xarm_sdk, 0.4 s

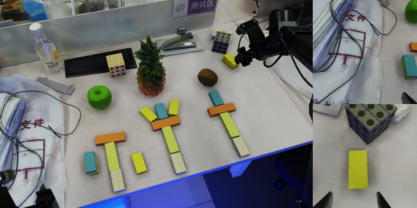R 557 -410 79, 61 14 -78, 23 -97 0, 45. L 234 285 164, 82 1 -57, 1 -100 0, 87. Camera 3 52 720, 56 -15 -82, -27 -96 0
right.set_servo_cartesian([557.3, -410.2, 78.6, 179.8, -38.5, 13.4])
right.set_gripper_position(440)
left.set_servo_cartesian([233.8, 284.7, 163.9, -179.7, -54.9, 0.1])
left.set_gripper_position(844)

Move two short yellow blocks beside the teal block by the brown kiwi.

right.set_servo_cartesian([568.8, -408.8, 71.0, 180.9, -39.2, 14.8])
right.set_gripper_position(443)
left.set_servo_cartesian([233.8, 284.6, 163.7, -179.6, -54.9, 0.0])
left.set_gripper_position(848)
